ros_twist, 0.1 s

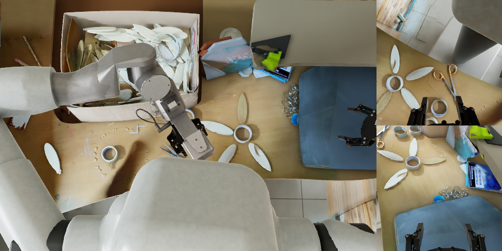R 284 -408 152, 36 61 -71, 93 -33 18, 69. L 217 -4 181, -36 -31 -88, -55 83 -6, 47. Camera 52 6 1021, 25 0 -97, 1 -100 0

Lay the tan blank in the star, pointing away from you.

right_twist: {linear: {x: 0.000, y: 0.000, z: 0.000}, angular: {x: 0.00, y: 0.00, z: 0.00}}
right_gripper: {position: 0.070}
left_twist: {linear: {x: 0.012, y: 0.062, z: -0.018}, angular: {x: 0.00, y: 0.00, z: 0.00}}
left_gripper: {position: 0.048}
